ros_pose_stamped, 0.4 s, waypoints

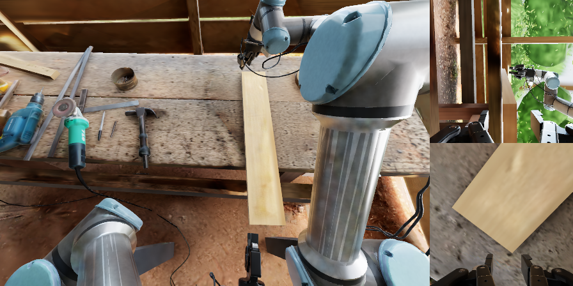R 791 -169 63, 19 15 -97, -58 81 1, 40. L 74 -108 9, 99 -17 0, 0 0 100, 58. Camera 90 -5 652, 45 0 -89, -5 -100 -3
right_pose: {position: {x: 0.7914, y: -0.1691, z: 0.0625}, orientation: {x: -0.302, y: 0.945, z: 0.043, w: 0.116}}
right_gripper: {position: 0.0403}
left_pose: {position: {x: 0.0738, y: -0.1085, z: 0.0093}, orientation: {x: 0.541, y: 0.455, z: 0.457, w: 0.540}}
left_gripper: {position: 0.0575}

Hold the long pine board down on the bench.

right_pose: {position: {x: 0.7653, y: -0.3022, z: 0.0814}, orientation: {x: -0.085, y: 0.995, z: 0.021, w: 0.057}}
right_gripper: {position: 0.0404}
left_pose: {position: {x: 0.1143, y: -0.1369, z: 0.0103}, orientation: {x: 0.544, y: 0.451, z: 0.453, w: 0.543}}
left_gripper: {position: 0.0491}
